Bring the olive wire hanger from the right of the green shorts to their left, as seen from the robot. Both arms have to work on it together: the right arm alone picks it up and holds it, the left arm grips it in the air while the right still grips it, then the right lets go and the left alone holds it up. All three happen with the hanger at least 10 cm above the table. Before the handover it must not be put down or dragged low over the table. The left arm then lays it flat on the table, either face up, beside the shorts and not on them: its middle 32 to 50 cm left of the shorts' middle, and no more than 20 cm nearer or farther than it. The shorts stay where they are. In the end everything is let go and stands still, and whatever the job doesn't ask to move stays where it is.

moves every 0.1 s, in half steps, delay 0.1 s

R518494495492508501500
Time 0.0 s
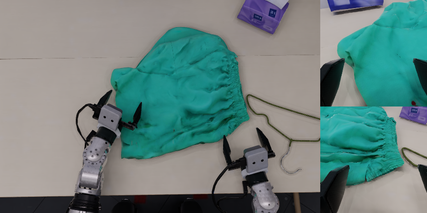C572 R555702296483523596598492519083e552687206 L479701321537520590592508461083e456687233

R535488493484516502500
R554482486476526504500
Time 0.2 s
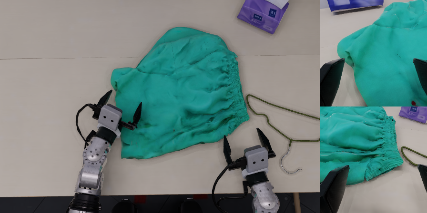C572 R556702296485525596598492517083e552687206 L479701321537520590592508461083e456687233

R566482482472532504500
R569484477471534506460
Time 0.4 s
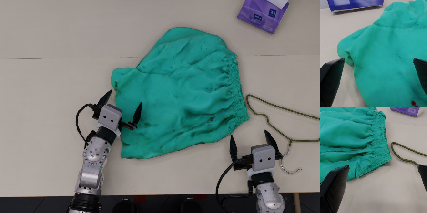C572 R561701295493532594599493510083e554686206 L479701321537520590592508461083e456687233

R571488475469536507460
R568494469469536509460
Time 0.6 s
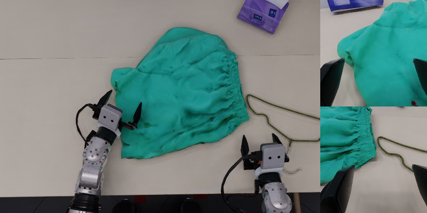C572 R567699293502540592600495500060e555686207 L479701321537520590592508461083e456687233

R566500468469534509478
R547502475479524507490
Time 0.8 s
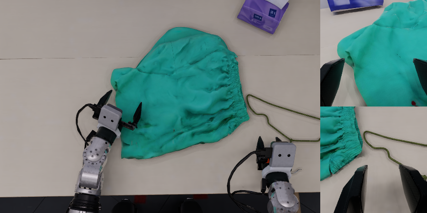C572 R572699291510548587599497490034e556685210 L479701321537520590592508461083e456687233

R541504478483520507500
R539506478483520507500
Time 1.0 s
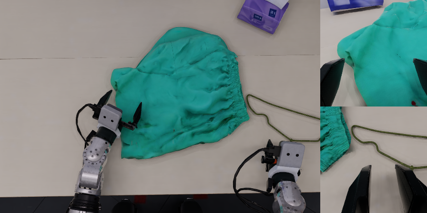C572 R576699289515554583599498483029e557685212 L479701321537520590592508461083e456687233

R537504478483520507500
R530504481486516504500
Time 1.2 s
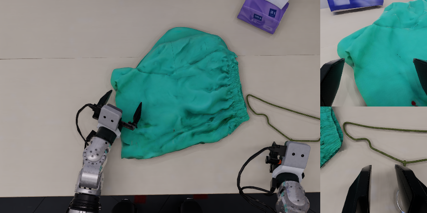C572 R579699287519558579597499478028e558684213 L479701321537520590592508461083e456687233

R526506484488512504500
R522504487490510503500
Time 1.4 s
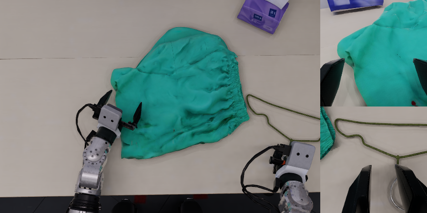C572 R582700285522562576596499473028e558684215 L479701321537520590592508461083e456687233

R521504489492510503500
R519504489492510503500
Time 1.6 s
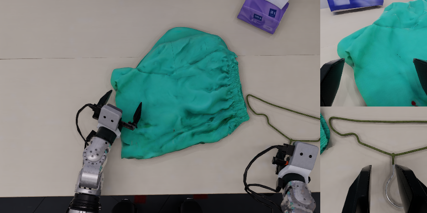C572 R583700284523564574596499471028e558683216 L479701321537520590592508461083e456687233

R519502489492510503500
R519504489492510503500
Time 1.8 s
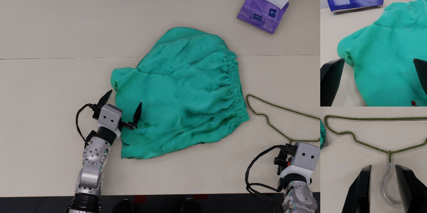C572 R584700284524565572595500468028e559683216 L479701321537520590592508461083e456687233

R517502489494508503500
R511502494496506501500
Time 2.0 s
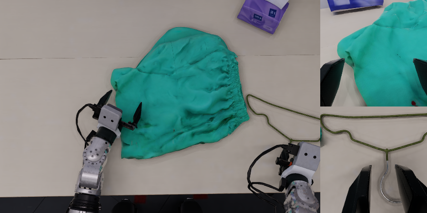C572 R586701283525567570594500466028e559683217 L479701321537520590592508461083e456687233

R508498497
R506498499
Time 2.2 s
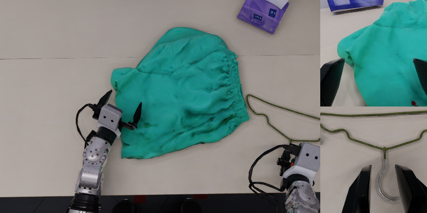C572 R586701282526568569594500465028e559683217 L479701321537520590592508461083e456687233

hold
R504498501
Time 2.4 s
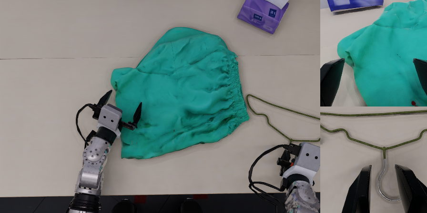C572 R586701282526568569594500465028e559683217 L479701321537520590592508461083e456687233

hold
hold
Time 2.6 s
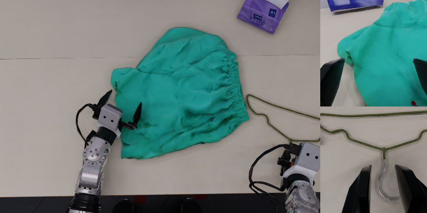C572 R586701282526568569593500465028e559683217 L479701321537520590592508461083e456687233

hold
hold
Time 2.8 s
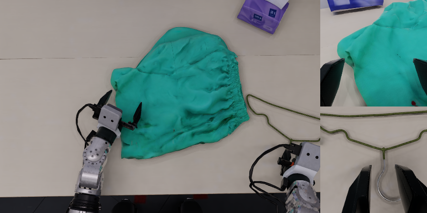C572 R587701282526568569593500464028e559683218 L479701321537520590592508461083e456687233

hold
R508516513
R516530528
R520540535
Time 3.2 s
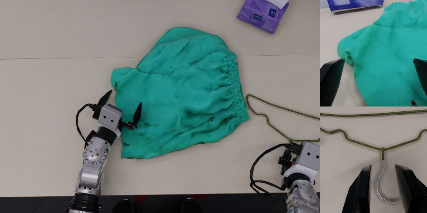C572 R588702283526568568593500464028e559682218 L479701321537520590592508461083e456687233

R515538532
R512532526500500500500
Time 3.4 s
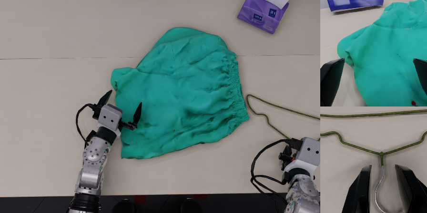C572 R589706286526568568593500463028e560682219 L479701321537520590592508461083e456687233

R507522519
R506518515
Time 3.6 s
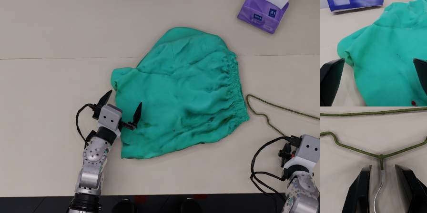C572 R590709288526569568593501463028e560682220 L479701321537520590592508460083e456687233

R504516512
R502514512
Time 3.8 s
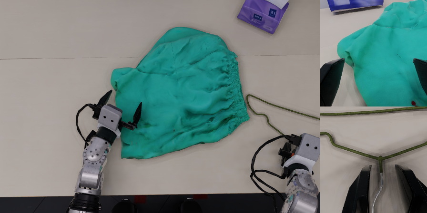C572 R591710289527569567593501463028e560682221 L479701321537520590592508460083e456687233

R502512512
R500512512
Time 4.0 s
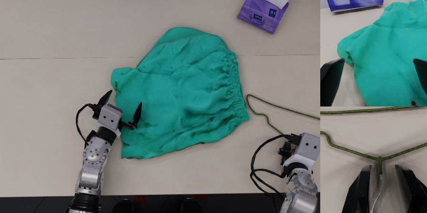C572 R592712290527569567593501463028e560682221 L479701321537520590592508460083e456687233

R500508510
R497508507
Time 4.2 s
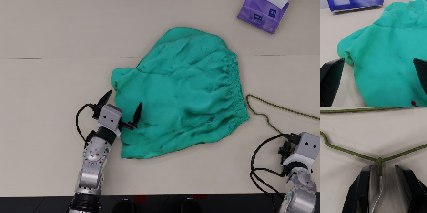C572 R592713290527569567593500463028e560681221 L479701321537520590592508460083e456687233

R497508507
R496508503502498498472
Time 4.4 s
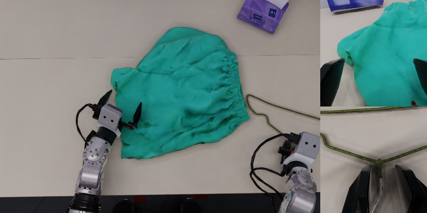C572 R592713291527568568593500463028e560681221 L479701321537520590592508460083e456687233

R494508501500498500472
R492506499498498500485
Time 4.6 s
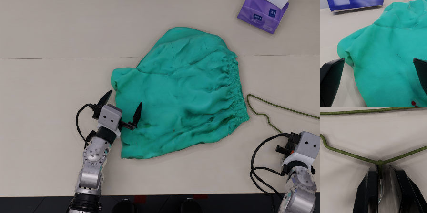C572 R593713291528567569593500463010e559681221 L479701321537520590592508460083e456687233

R493508497
R493508497
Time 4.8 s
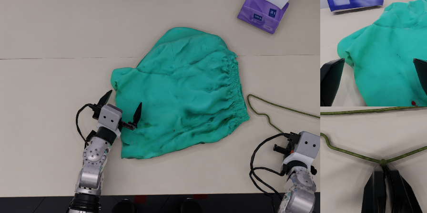C572 R592713291527567569593500463005e559682221 L479701321537520590592508460083e456687233

R493508497
R493508497
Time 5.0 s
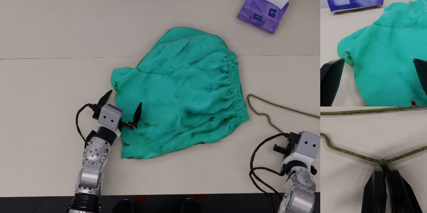C572 R592713291528567569593500463005e559682221 L479701321537520590592508460083e456687233

R495506497
R496506499
R498506498
R498506498
R498504498
R498504498
R498504498
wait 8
R519488495 L500490500
R539474492 L500478500
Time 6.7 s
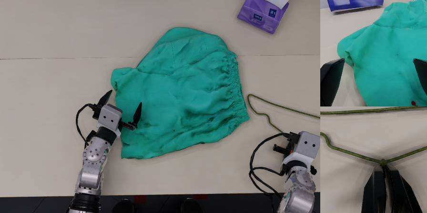C572 R592713291527567569593499463005e560681221 L479701321537520590592508460083e456687233

R535446493500496502496 L500462500
R524416500504494499496 L500454500
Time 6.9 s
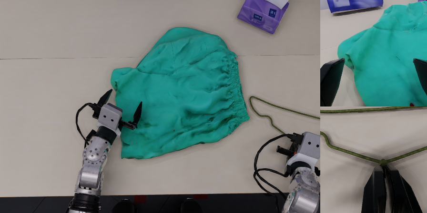C572 R595712289527570566593499464005e562680221 L479699321537520590591508460083e456687233

R499380520511482494496 L502442500500502500460
R483362533515472490496 L504432499502502502460
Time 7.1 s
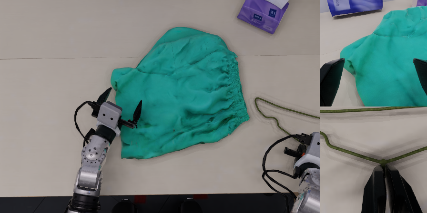C572 R597706289525571566594498466004e565677222 L480695321538521590591508460076e455687233

R464374542516464485496 L512428498505506503460
R445392551518460483496 L518432495505510503479
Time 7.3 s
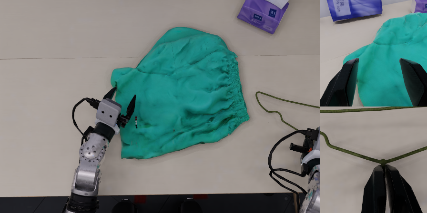C572 R595696291522568570596496474004e568674223 L480689321538520590591509460043e455687234

R435408554521460481496 L525436494505514505491
R433412555523460478496 L531440493505516507500
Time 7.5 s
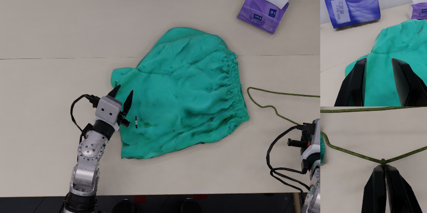C572 R590688295516565574599493485004e570671225 L481684321540519590590511457029e454686236

R429414553525460476496 L535442491507518507500
R427412553527460476496 L537444488507520509500
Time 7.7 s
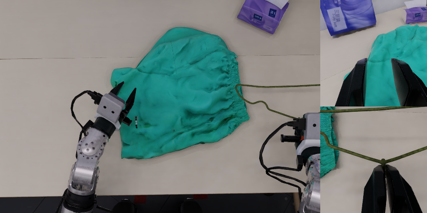C572 R584683299510561579599488497004e571669226 L484678320544518588587514453028e453685238

R424416548527460478496 L539444488509520509500
R424418544527462480496 L541444488509520509500
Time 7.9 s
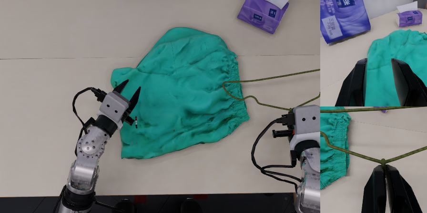C572 R578678303504556583598481508004e571668228 L487673319549517585584518448028e452684241

R421418540529462479496 L540444486509522509500
R421416538529460479496 L540444484510522511500
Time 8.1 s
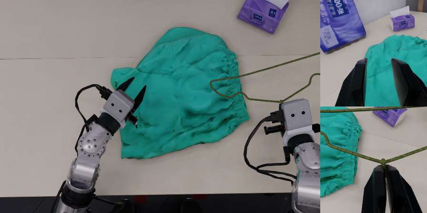C572 R571673307497551586595476518004e571666230 L491668318554516583580522444028e452682243

R418416535532460481496 L542444484512524510500
R418418533532462483496 L542444484512524510500
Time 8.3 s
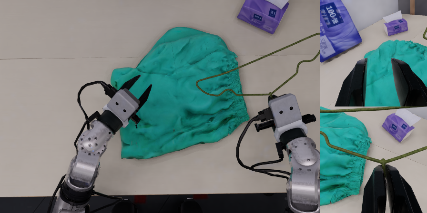C572 R563668310489546588591469527004e571665231 L495663317559515579575527439028e451680246

R417418527532462483496 L540444482512522510500
R417416525532462483496 L538446482511522508500
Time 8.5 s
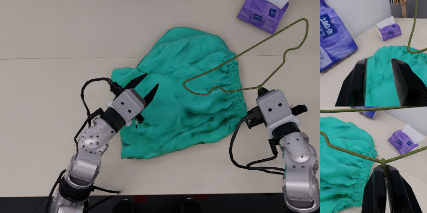C572 R556663312481541589586464535004e571663233 L499658315564514575569532435028e451677250

R428426519530466487496 L532454485509518507500
R442434515527474490496 L526462488507516507500
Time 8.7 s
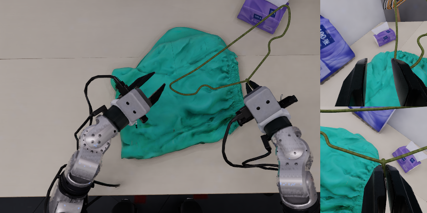C572 R548658314472536589580457543004e570662236 L502653314569513571564536432028e451675252

R467452509519484495496 L513478494505508503500
R489462506514494498496 L502490498
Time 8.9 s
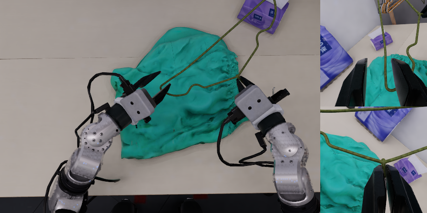C572 R543655315466533588575453546004e570661237 L505651313572513568560539430028e451673254

R501470504510498499496 L496494503
R503470504510500500496 L496494503
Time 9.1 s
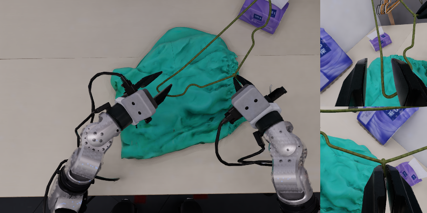C572 R542655315464532588574452547004e570661237 L505650312573513568559540429028e451673255

R505470503510500500496 L496494503
R505468503510500500496 L496494503
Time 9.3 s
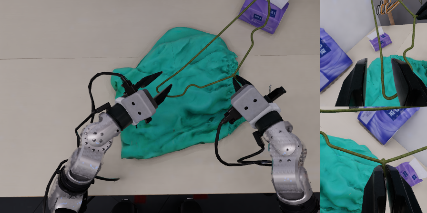C572 R542655315464532588574452548004e570661237 L505650312573513568559540429028e451673255

R505472503510500500496 L496494503
R505482503506502499496 L496494503
